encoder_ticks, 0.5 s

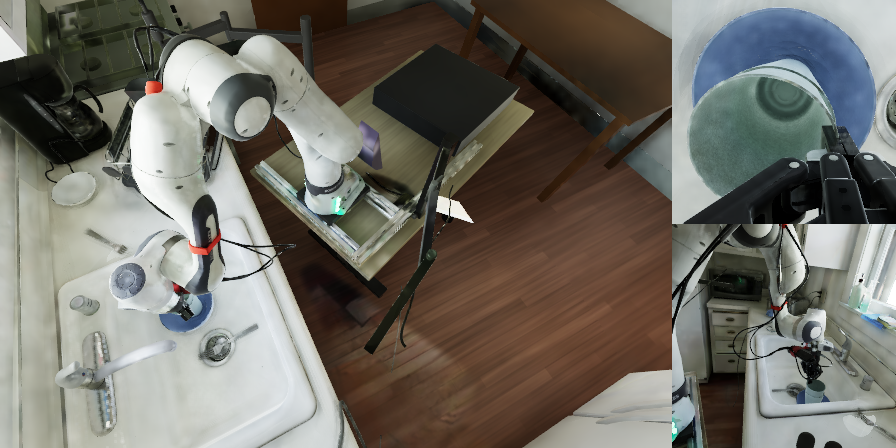R joints 0 28 -1 -125 -21 153 15, 552 -23 -27, 0 -17 -99, -6 98 -17, 3. Camera 408 464 904, -34 -34 -87, -71 71 0
2047,2368,2040,626,1813,3785,2222,3

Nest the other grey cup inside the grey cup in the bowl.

2052,2400,2034,646,1808,3795,2231,0
